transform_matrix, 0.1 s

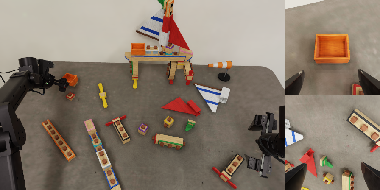R 276 -320 183, 48 3 -88, -85 25 -46, 75. L 625 404 65, 67 -21 -71, -30 -95 0, 76. Camera 6 11 716, 65 0 -76, 2 -100 1
right matrix: -0.207 -0.854 0.478 0.276 -0.968 0.249 0.026 -0.320 -0.141 -0.458 -0.878 0.183; gripper: 0.075
left matrix: 0.680 -0.299 0.669 0.625 -0.216 -0.954 -0.206 0.404 0.700 -0.004 -0.714 0.065; gripper: 0.076

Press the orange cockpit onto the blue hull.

right matrix: -0.207 -0.853 0.479 0.276 -0.968 0.249 0.025 -0.320 -0.141 -0.458 -0.878 0.183; gripper: 0.077
left matrix: 0.679 -0.301 0.669 0.625 -0.216 -0.954 -0.209 0.404 0.701 -0.002 -0.713 0.064; gripper: 0.077
